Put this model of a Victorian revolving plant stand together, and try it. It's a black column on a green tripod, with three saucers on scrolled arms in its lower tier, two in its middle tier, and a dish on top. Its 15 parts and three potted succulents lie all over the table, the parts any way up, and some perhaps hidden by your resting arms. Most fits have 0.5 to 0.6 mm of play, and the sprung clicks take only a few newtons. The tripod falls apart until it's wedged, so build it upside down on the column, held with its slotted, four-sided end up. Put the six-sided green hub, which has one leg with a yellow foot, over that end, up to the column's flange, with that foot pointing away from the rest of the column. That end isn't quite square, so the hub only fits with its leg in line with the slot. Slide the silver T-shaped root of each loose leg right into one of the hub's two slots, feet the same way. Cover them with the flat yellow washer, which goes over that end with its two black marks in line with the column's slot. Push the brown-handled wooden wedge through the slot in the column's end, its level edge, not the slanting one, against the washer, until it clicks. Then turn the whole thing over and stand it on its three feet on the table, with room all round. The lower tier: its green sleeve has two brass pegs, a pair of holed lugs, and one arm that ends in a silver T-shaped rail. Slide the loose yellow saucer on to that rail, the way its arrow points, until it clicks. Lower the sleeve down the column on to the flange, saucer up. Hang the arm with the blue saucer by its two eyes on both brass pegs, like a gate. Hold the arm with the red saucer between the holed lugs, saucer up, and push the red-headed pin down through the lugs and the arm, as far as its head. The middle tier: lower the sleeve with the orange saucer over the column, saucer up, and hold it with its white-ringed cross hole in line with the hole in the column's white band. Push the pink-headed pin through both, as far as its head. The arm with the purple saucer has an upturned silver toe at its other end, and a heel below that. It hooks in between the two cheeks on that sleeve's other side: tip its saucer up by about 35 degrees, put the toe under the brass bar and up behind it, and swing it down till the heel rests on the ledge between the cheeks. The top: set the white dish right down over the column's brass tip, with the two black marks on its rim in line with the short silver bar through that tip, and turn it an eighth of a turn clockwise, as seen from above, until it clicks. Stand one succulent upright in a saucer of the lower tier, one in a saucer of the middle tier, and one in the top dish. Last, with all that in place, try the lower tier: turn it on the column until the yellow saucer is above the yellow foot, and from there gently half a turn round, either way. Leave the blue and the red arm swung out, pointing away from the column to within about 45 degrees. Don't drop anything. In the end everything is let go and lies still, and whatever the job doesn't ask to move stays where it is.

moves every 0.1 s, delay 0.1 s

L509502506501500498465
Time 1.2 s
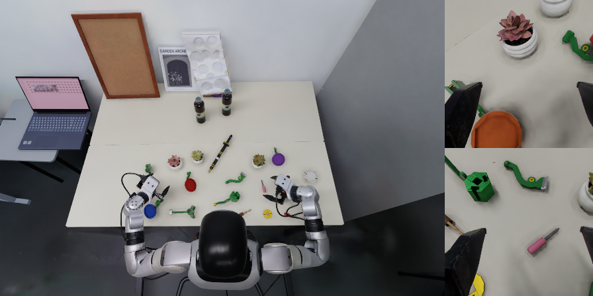C563 R552736320428560533545504589082e584710257 L439737327537552577580524445083e434716247

L518504512502501497465
L529504518504501495479
L535504519504501495500
L533504516503501495500
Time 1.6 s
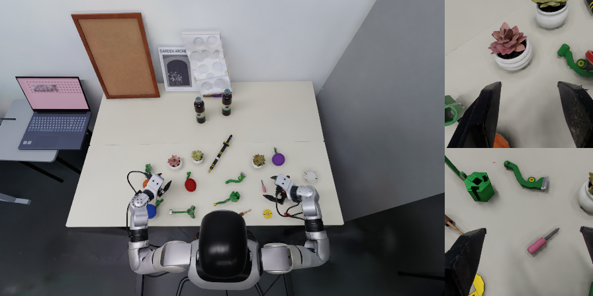C563 R552736320428560533545504589082e584710257 L445738332540547578581521445048e435719249

L534503514502501496500
L537503513502500496500
L539502512502500496500
L540505510500500496500
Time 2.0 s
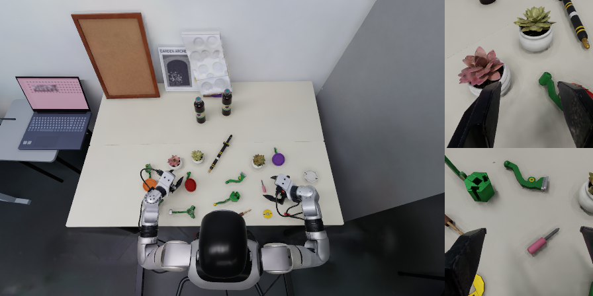C563 R552736320428560533545504589082e584710257 L459739337544541580583515446048e440724254

L541507509499500497500
L541508509498499497500
L540509509497499498500
L539510509497499498500
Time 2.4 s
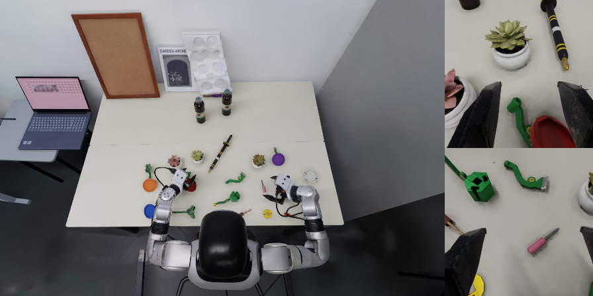C563 R552736320428560533545504589082e584710257 L473742339545541579585508448048e446728257

L537510508497499499500
L527507505
L520510505498499500500
L515511506498499500500
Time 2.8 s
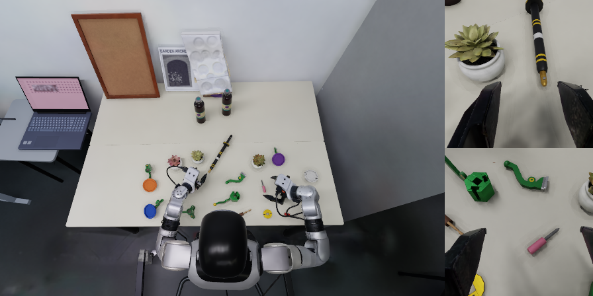C563 R552736320428560533545504589082e584710257 L482745341545543579586505449048e451730261

L515511507498499500500
L513508506499500500500
L512506504499500500500
L511504504
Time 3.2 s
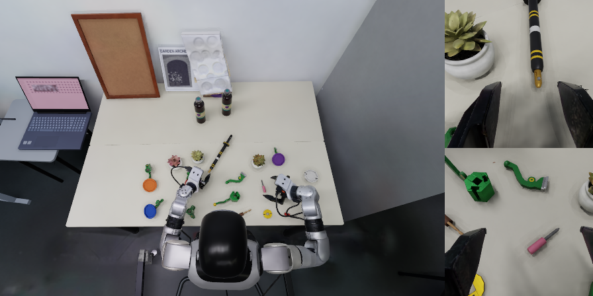C563 R552736320428560533545504589082e584710257 L485750342543546578587501451048e455731262

L511503504500500500500
L511503505
L512502505500501500500
L511501504
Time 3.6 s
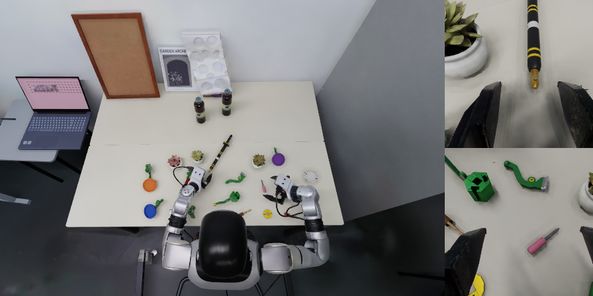C563 R552736320428560533545504589082e584710257 L487752343542547577588499452048e456732263

L509499503
L507498502
L507496502
L507495502
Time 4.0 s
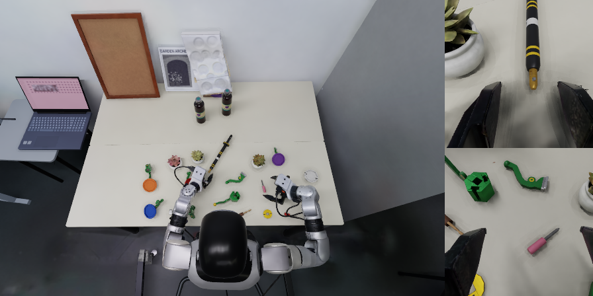C563 R552736320428560533545504589082e584710257 L488753344542548577588499452048e457732264

L507495502
L505496501
L503497501
L502497501
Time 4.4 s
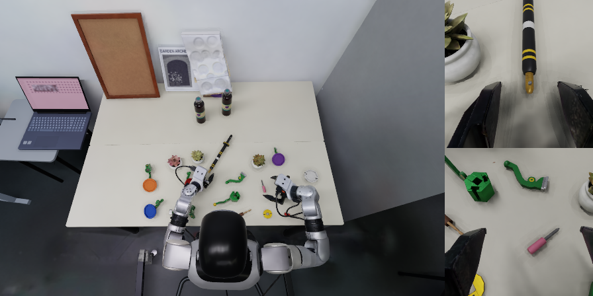C563 R552736320428560533545504589082e584710257 L489753344543547577587500451048e457732264

L501498500
hold
hold
hold
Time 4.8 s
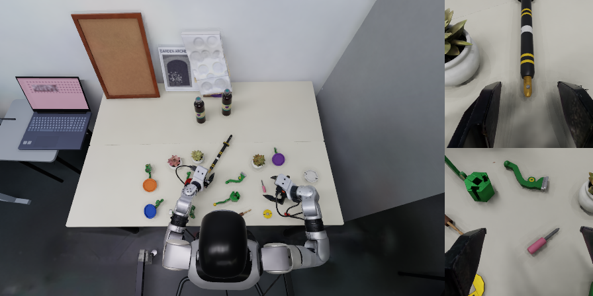C563 R552736320428560533545504589082e584710257 L489752344543546577587500451048e457732264

hold
L502504504
L504507509
L506510513
L506511514499499501500
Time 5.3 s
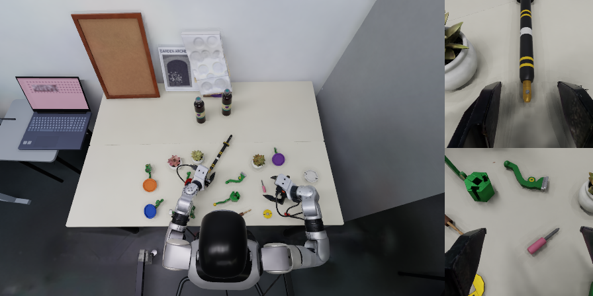C563 R552736320428560533545504589082e584710257 L491753346544546577587500451048e459731266

L505510512
L504509510
L503507508
L503506508
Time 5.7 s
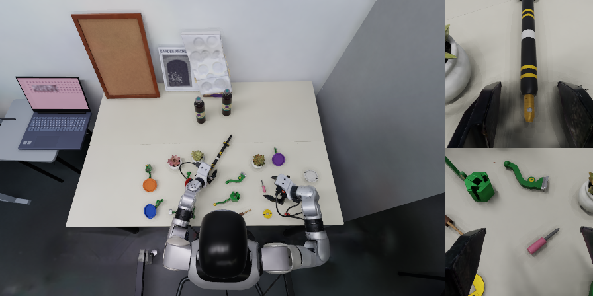C563 R552736320428560533545504589082e584710257 L493756350543547577587501452048e461731269

L504505508
L504506507
L502505504
L500505501
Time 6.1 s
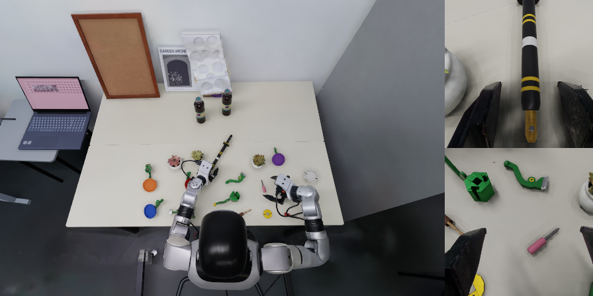C563 R552736320428560533545504589082e584710257 L494756353543546578588501452048e462730272

L500505499498500500460
L500505499498500500460
L500505498497500500466
L500505498497500500485
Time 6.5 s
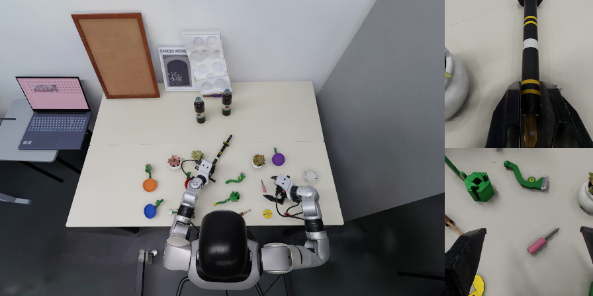C563 R552736320428560533545504589082e584710257 L494756353542545579588502452015e462730272

L500505498498500500486
L500505498498500500486
L500504498498500500486
L500504498
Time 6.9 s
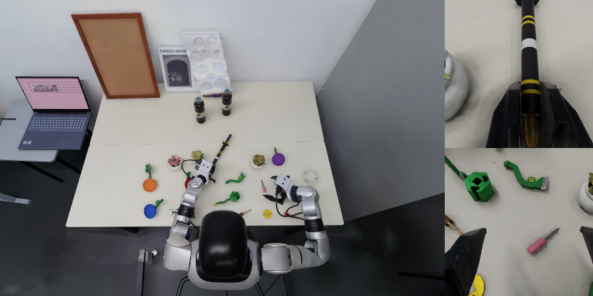C563 R552736320428560533545504589082e584710257 L494756353542546578588502452015e462730272

L500504498
L500501498
L500498498
L500490498
L499483499
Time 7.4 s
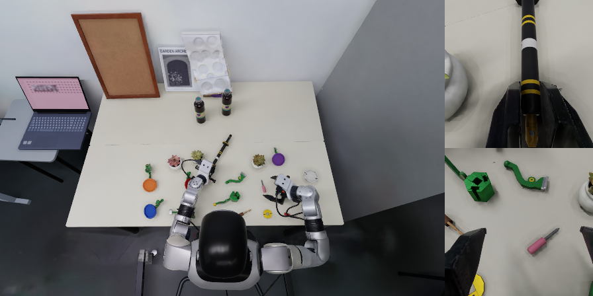C563 R552736320428560533545504589082e584710257 L494756353542548577588501452015e462730273

L499475500
L499466503
L500470505504500499490
L500478506505500499490
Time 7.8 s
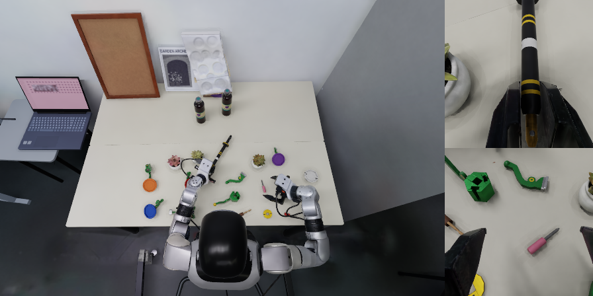C563 R552736320428560533545504589082e584710257 L494752351542551575587500452015e462730273

L500487505504500499490
L500487505505500499490
L500487505505500499490
L500487506505500499490
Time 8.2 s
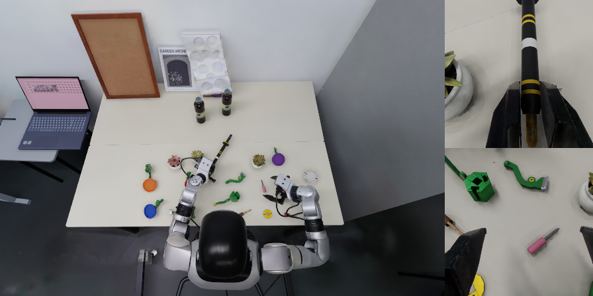C563 R552736320428560533545504589082e584710257 L494750351542550575587500451015e462729274

L500490505504500499490
L500493503
L500496501
hold
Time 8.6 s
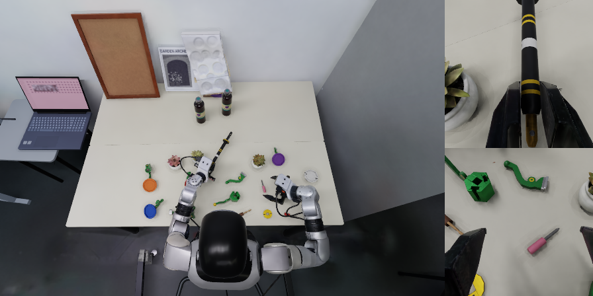C563 R552736320428560533545504589082e584710257 L494747353542548577587501451015e462729274

hold
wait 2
R493503499499497497490
R485505499499494495490
R475509497497490491495
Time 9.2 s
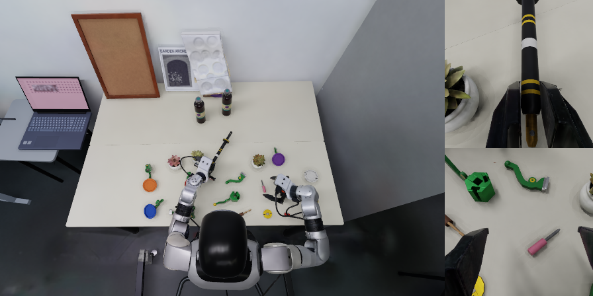C563 R549737320428562531542504591073e584710259 L494747353542547577587501451015e461729274

R470513495497488488500
R466515491496487485500
R464518488495486484500
R476513491497491490500
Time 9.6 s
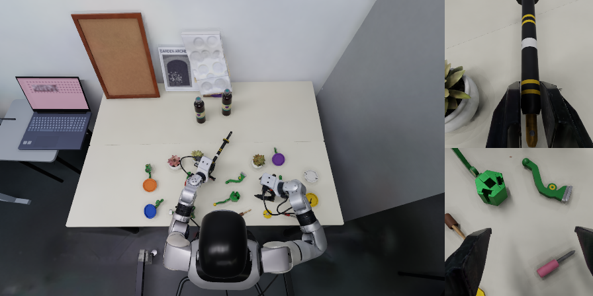C563 R538739319434573518527501596073e582709266 L494747353542547577587501451015e461729274

R480514490496492491500
R481511491498492491500
R478509491498491490500
R486508493498494493500
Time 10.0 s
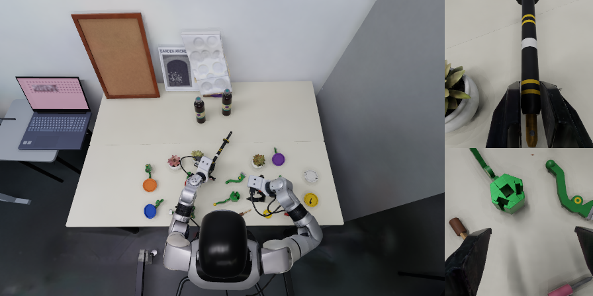C563 R530743316440580509517502599073e580709272 L494747353542547577587501451015e461729274

R489507494499496494500
R490506494499496495500
R489504495500495495500
R491504496500496495500
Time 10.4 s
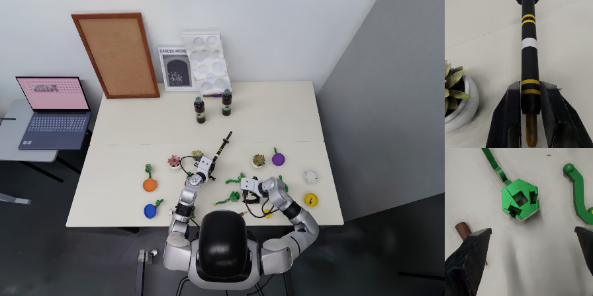C563 R527744315444583505512503599073e578709275 L494747353542547577587501451015e461729274

R492504497500496496500
R492503497500497496500
R492503497500497496500
R492502497500497496500
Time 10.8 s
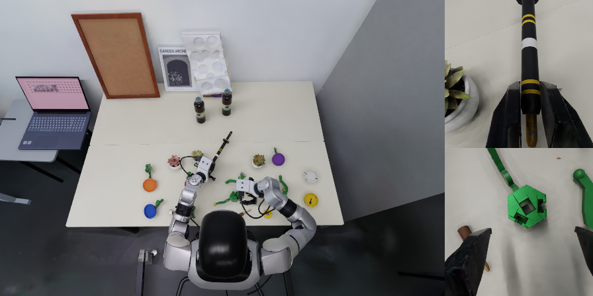C563 R524745313448586501508503600073e576708278 L494747353542547577587501451015e461729274

R495501498500498498500
R498501500
hold
hold
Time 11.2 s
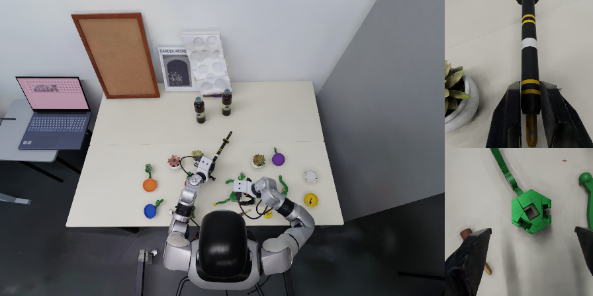C563 R523746313450587500507503600073e575709280 L494747353542547577587501451015e461729274

R496505501501499500500
R492509501502498500500
R491513501
R491514501
R493513501
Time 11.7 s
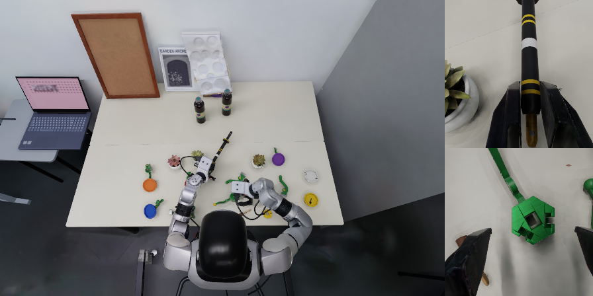C563 R520749313449586500505502600073e573710280 L494747353542547577587501451015e461729274

R495511501
R496509501
R495508501
R495508501
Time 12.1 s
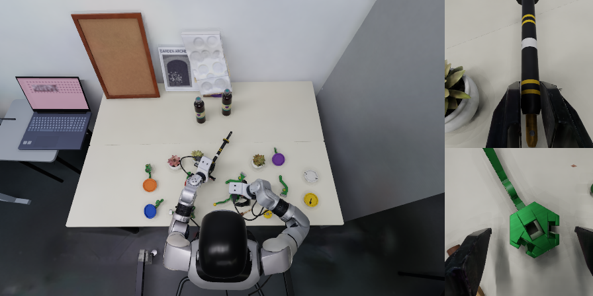C563 R518753313450586501505502600073e572712280 L494747353542547577587501451015e461729274

R495509501
R497506500
R498503500
R499501500501499500460
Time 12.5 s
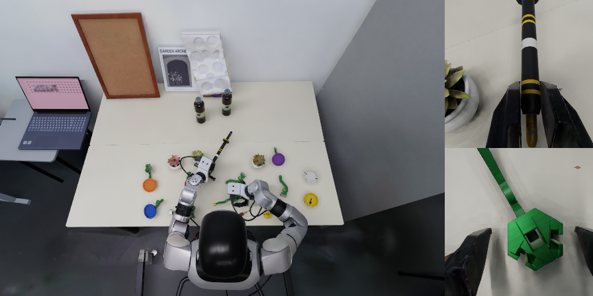C563 R517755313450586501505502600073e571713280 L494747353542547577587501451015e461729274

R499500500501499500460
R500500500501499500460
R500500500500500500460
R500500500500500500461
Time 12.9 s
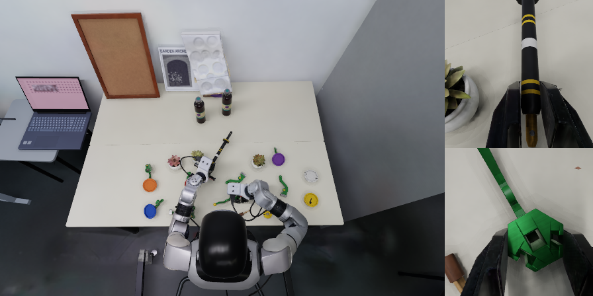C563 R517755313450586501504502600040e571713280 L494747353542547577587501451015e461729274

R500500500500500500461
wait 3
R500497500
R500494500
R502486500
R503478501
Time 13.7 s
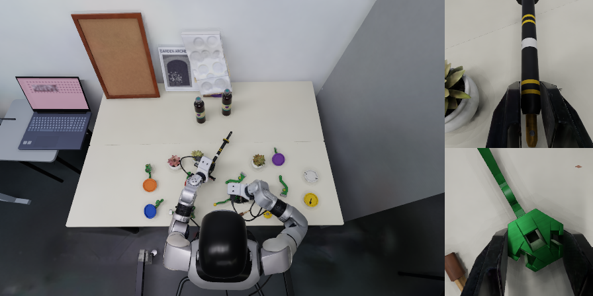C563 R518754313451587501505502600040e571712281 L494747353542547577587501451015e461729274

R504469501
R504465499
R502476499
R500487499
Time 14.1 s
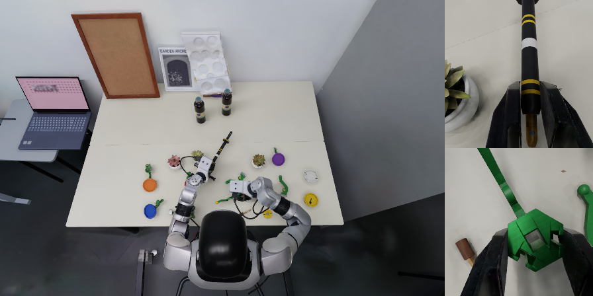C563 R520744314451587502505501600040e573709282 L494747353542547577587501451015e461729274

R499495499
R499496500
R499497501
R499497501
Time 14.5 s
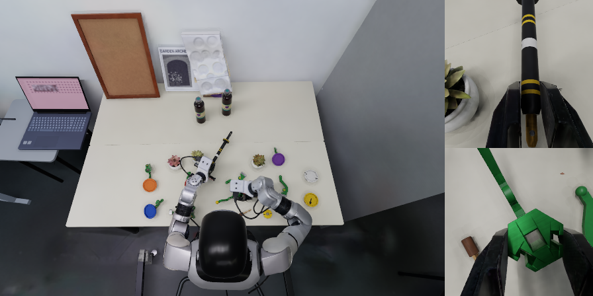C563 R520744313450587501505501600040e573708282 L494747353542547577587501451015e461729274

R499497501
R499498501
hold
hold
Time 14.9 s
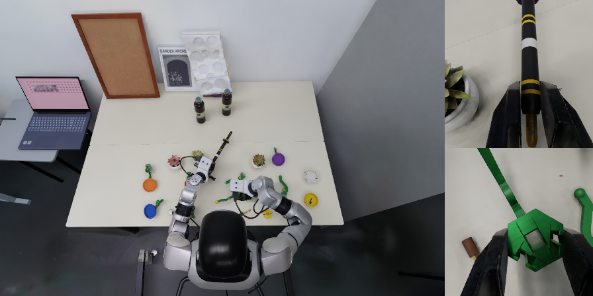C563 R520743313450587501504501600040e573708282 L494747353542547577587501451015e461729274

hold
R498491503500497502490 L498498498503501498490
R496483506499495505490 L497495495507503497490
R494471508498492510490 L496489491513506495490
R492465508498491513490 L497483488516508493490
R494471506498493510490 L498485490513506494490
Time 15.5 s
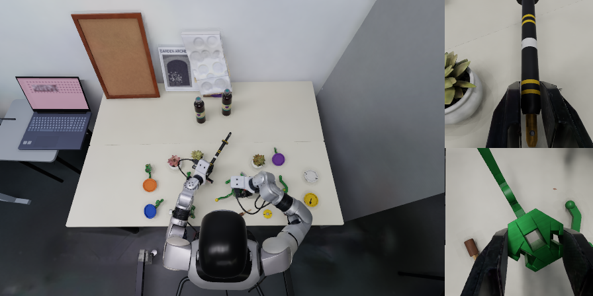C563 R518735316442581496496502600040e573705284 L492746349548538579585502448015e458731268

R492470504498494510490 L499482490514506494490
R491466502498494512490 L497481487514507494490
R490463501498494513490 L495482485514506494490
R489462499498494513490e500484507 L494480483514506494490
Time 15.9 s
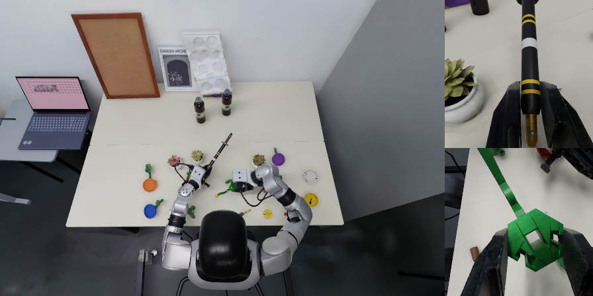C563 R515724317432573490489503599040e572702287 L490742345556522580581505442015e455732261

R487460498499495513490e500482507 L493478481515507494490
R487461497498495512490 L491478480515507494490
R486462495497495512490 L487477477515507494490
R487460496498496512490 L483478473515506494490
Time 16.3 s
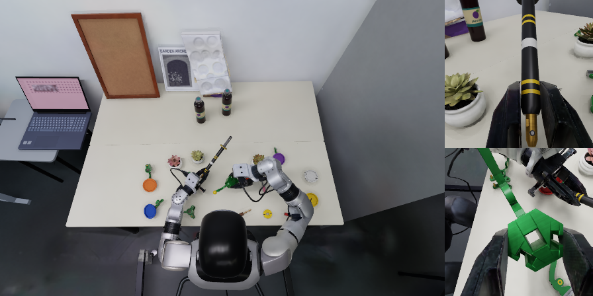C563 R510710317424563486482501598040e571696290 L487735338563504577577509436015e453731254

R487461495497497511490 L480480471514506494490
R488461495497497510490e496483506 L480481469514506494490
R489461494497497509490e496480506 L478484468514505494490
R490462494497498509490 L477485466514505494490
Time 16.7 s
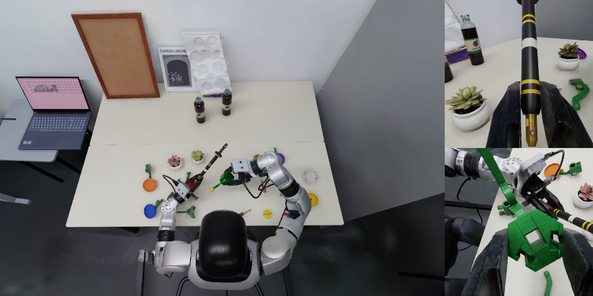C563 R506697315418554482478499598040e569693292 L482729328569489572573513433015e451731248

R493477496497499506490 L483489478509503495490
R493476498497499505490 L484490477509502495490
R492471499498499505490 L482491471509503495490
R490465498498498506490 L479490466510503495490
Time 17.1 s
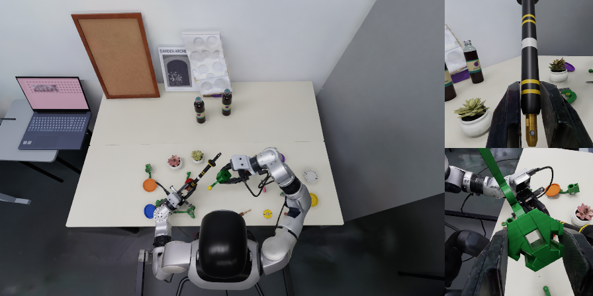C563 R503687314415548479476498597040e567688294 L476725319571476566570518431015e451730243

R493474499497499505490 L483491474508502496490
R490484497497498502490e494485502 L486492478507501496490
R487490495497497501490e493486502 L488493480506501497490
R485493493498496500490 L488494482505500497490
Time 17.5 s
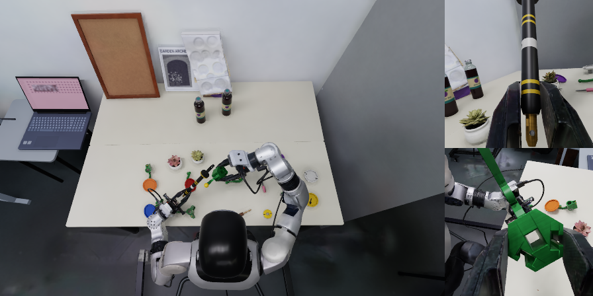C563 R499678312414544476472498596040e564682296 L471720309573464558568523430015e451729239

R487495495498496500490 L490495485504500497490
R490496496498497500490 L491497487503500497490
R492497498 L492499489
R493497498498499500490 L493500491501499498490
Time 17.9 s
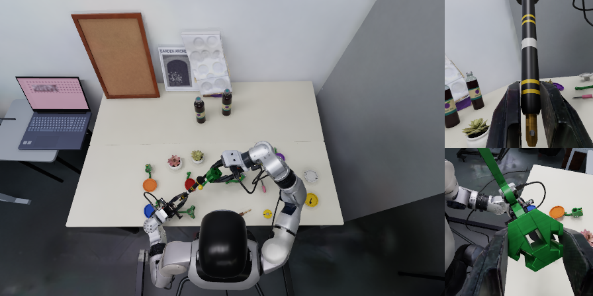C563 R495676310415544472468499595040e561679297 L469718305573459555567526431015e451728237

R493497498498499499490 L493500491501500498490
R493497498499498499490 L494499491
R493497498 L493500492501499498490e493494494
R496499500 L495501494e492494495
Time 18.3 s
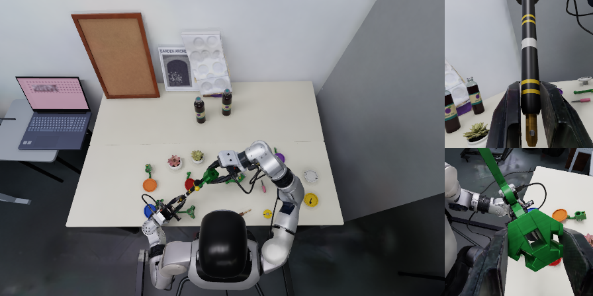C563 R493675309416544469466500594040e559678298 L467717302572456553567527431015e450728237

R498499501 L497502497
R499500502 L497504499497499499490
R499500502 L496504499497499500490
L497504499497499500490
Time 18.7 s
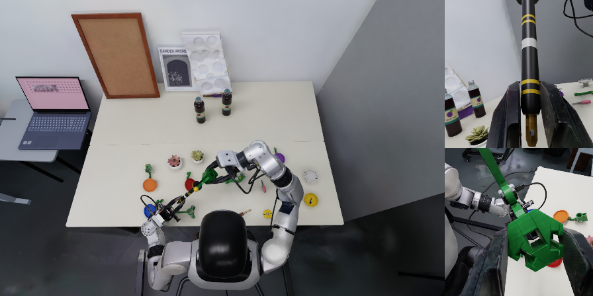C563 R492675309416544469466500594040e559677298 L467716302572455552567528432015e449727236

L497504499497499499490
L498503500
L498502500
L499502500
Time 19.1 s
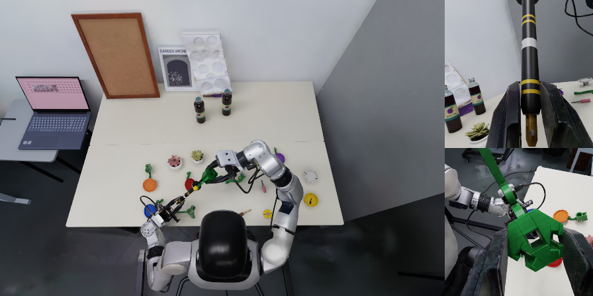C563 R492675310416544469466500594040e558677298 L467717302572455554568527431015e449726236

hold
hold
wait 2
R498500502499499501490
R496501504
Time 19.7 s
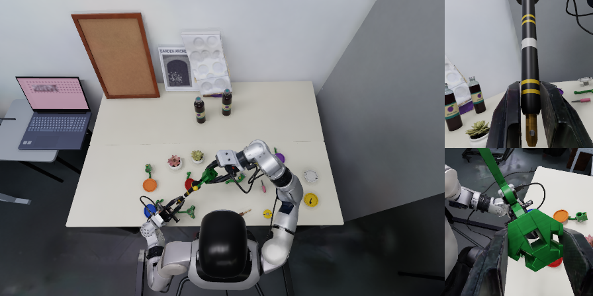C563 R492675310416544469466501594040e558677298 L466717302571456554568526431015e449726235

R496501507499499501490
R497501507
R498501505
R499501502
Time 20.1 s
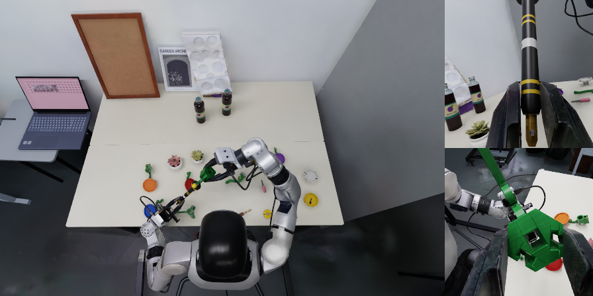C563 R491675311416542467465502593040e557678299 L466717302572456554568526431015e449726235

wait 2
R499503501
R498506501
R498506500
R499506501
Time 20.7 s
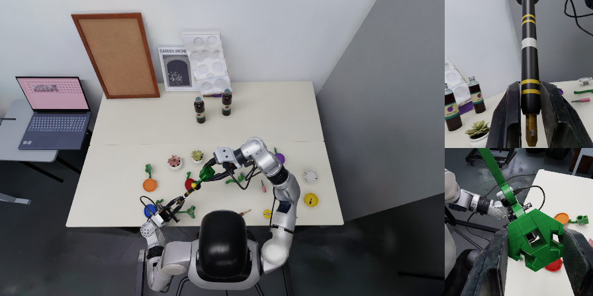C563 R490676312415542467465502594040e556678299 L466717302572456554568526431015e449726235

R498505499
R498504499
R499504499e502497499
R499503499e503497499
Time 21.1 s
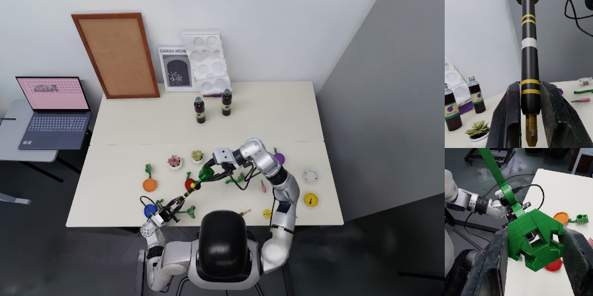C563 R490677312415543468466502594040e556679299 L466717302572456554568526431015e449726235

R500502498
R498502497
R499502498
R499503497
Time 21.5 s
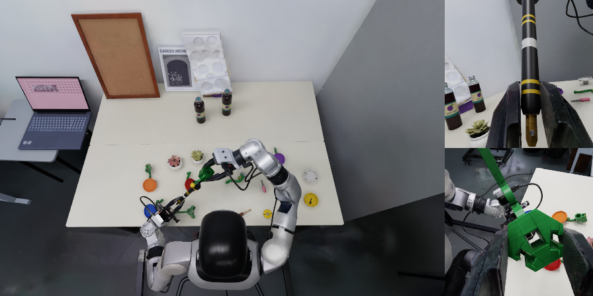C563 R489678312415542469466502594040e557678299 L466717302571456554568526431015e449726235

R498504497
R498505497
R500500500500500500490
R500500500
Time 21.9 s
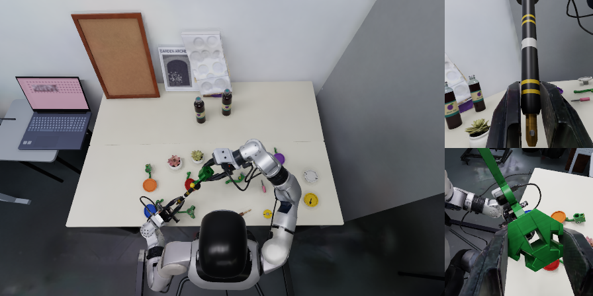C563 R489678312415543470467501594040e557678299 L466718302571456555568525431015e449726235

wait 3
R501499500
R502498501
R502498501
hold
